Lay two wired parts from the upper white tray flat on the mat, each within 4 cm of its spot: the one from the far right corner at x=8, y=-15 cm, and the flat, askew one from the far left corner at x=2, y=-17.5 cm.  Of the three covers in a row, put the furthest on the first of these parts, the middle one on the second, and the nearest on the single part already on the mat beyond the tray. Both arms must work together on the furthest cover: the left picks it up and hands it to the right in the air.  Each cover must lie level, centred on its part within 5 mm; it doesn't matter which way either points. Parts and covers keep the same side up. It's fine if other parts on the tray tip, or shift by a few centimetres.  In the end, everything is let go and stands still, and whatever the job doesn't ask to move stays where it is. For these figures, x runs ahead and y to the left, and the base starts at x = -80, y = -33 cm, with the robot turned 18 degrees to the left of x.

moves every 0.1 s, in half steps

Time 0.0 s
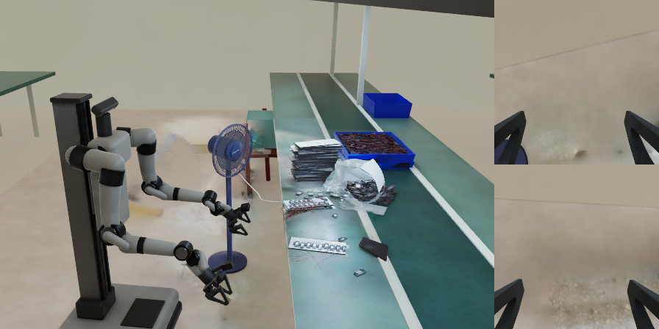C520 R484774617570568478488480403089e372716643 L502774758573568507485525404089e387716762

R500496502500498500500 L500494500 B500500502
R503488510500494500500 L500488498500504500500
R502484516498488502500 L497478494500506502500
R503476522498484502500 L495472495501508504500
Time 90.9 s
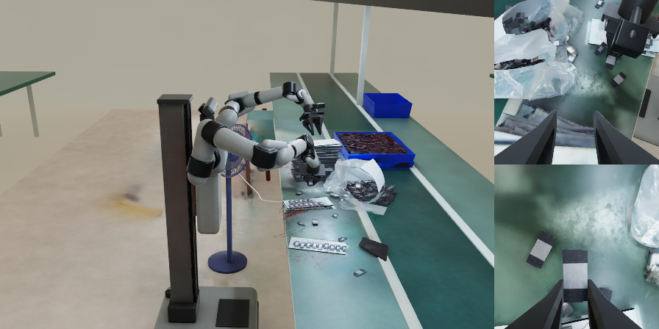C520 R571698716502588548600500497020e515634629 L580652754521577439405500468033e486630804

R484482424500516500500
R486490422498514500500
R484496422498512500500
R480500421500512500500e448494448
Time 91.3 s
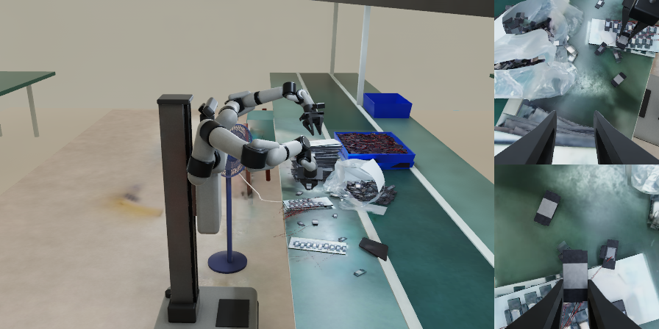C520 R567696702506588548599500488019e507631619 L580652754521577439405500468033e486630804

R488498448500508500500e465500465
R488500450500508500500
R484500440500510500500
R481498421500514500500
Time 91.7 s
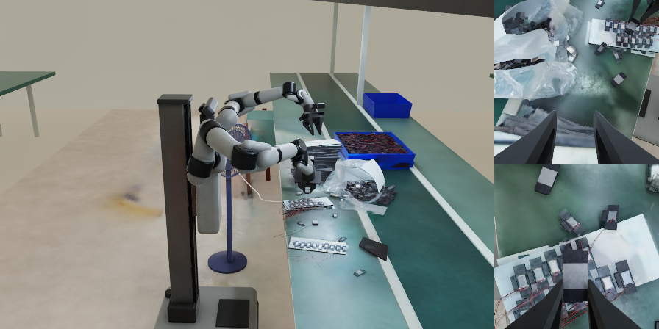C520 R564696689510588547598499481019e497629611 L580652754521577439405500468033e486630804

R488502444500510500500
R484502450500508502500
R480500443500508500500
R476500425500512502500
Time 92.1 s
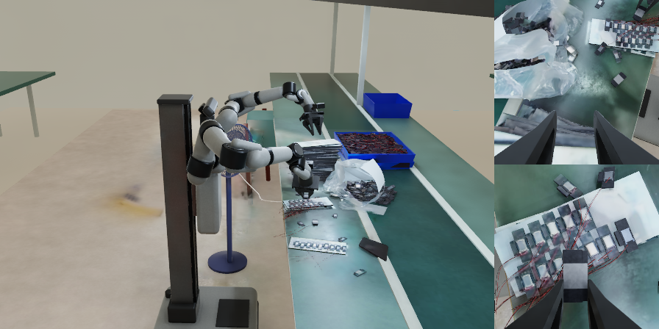C520 R562697680512588547597499477019e490627607 L580652754521577439405500468033e486630804

R484500448500508502500
R485498452500506500500
R478500445500506500500
R476502431500510502500
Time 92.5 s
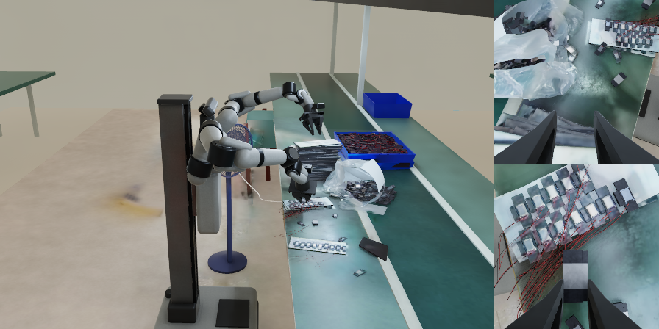C520 R558697667515588546596499471019e479623604 L580652754521577439405500468033e486630805

R480500429500512502500
R478500429500512502500
R480502447500508502500
R483508454500508502500
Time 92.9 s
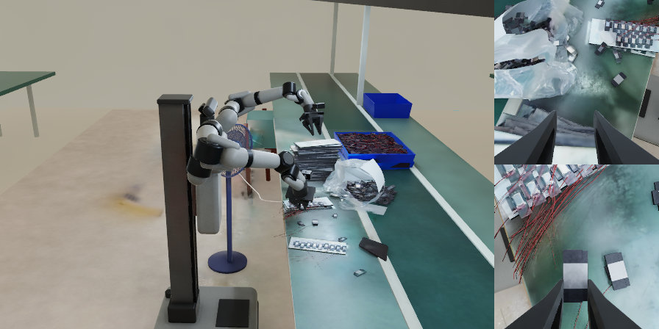C520 R555698655518588545593499464019e470621603 L580652754521577439405500468033e486630805

R483514458500508500500
R485516462500506502500
R491518472
R496520484
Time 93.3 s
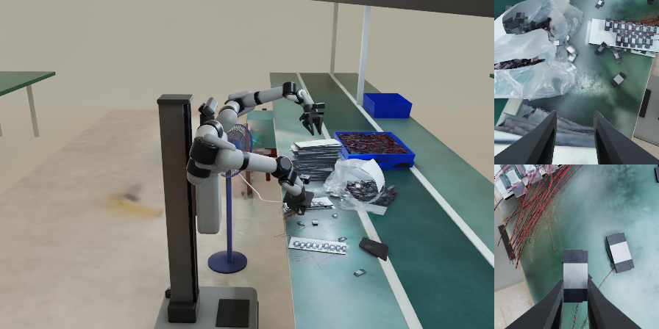C520 R553701649519587545592500462019e467621603 L580652754521577439405500468033e486630805

R492524484
R494516486
R500512490
R502512494
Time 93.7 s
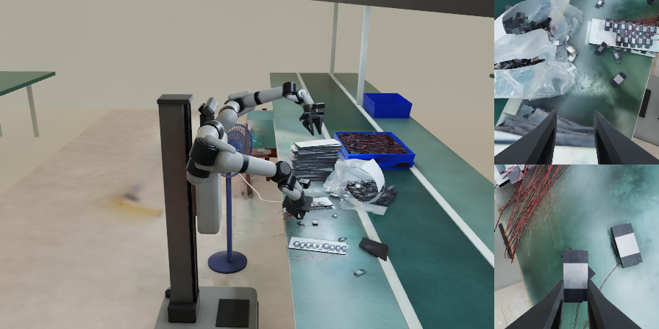C520 R552705648518588545592500462019e467621602 L580652754521577439405500468033e486630805

R500516496
R498514498
R500512496
R500510498
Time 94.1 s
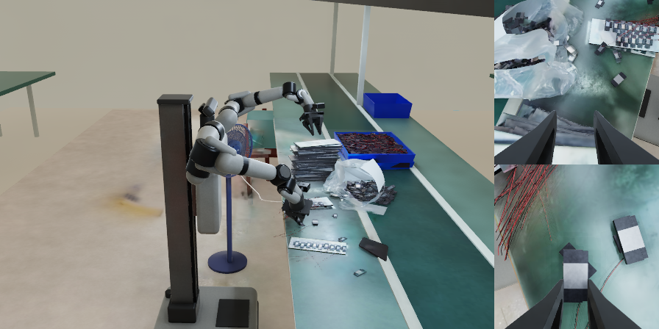C520 R552707647518588544592500461019e467622602 L580652754521577439405500468033e486630805

R502506500
hold
hold
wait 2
R502502502
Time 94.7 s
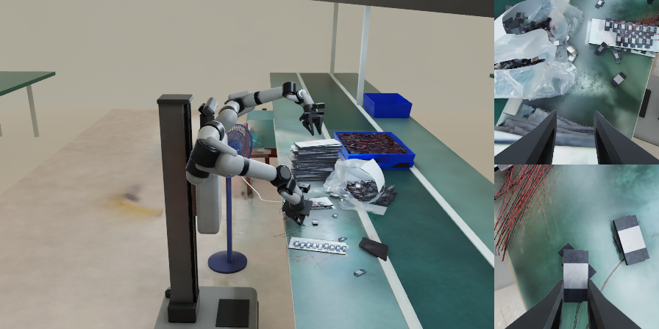C520 R552708647519588544592500461019e468623602 L580652754521577439405500468033e486630805

R504502508
R504506510
R504508510
R502508504
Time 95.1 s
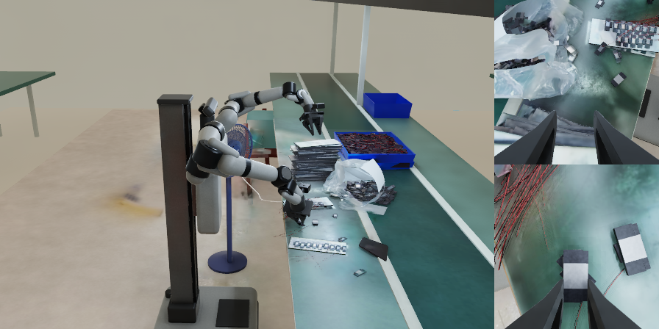C520 R553709649519588545592500462019e469623602 L580652754521577439405500468033e486630805

R500508500
R500506498
R498506500
hold
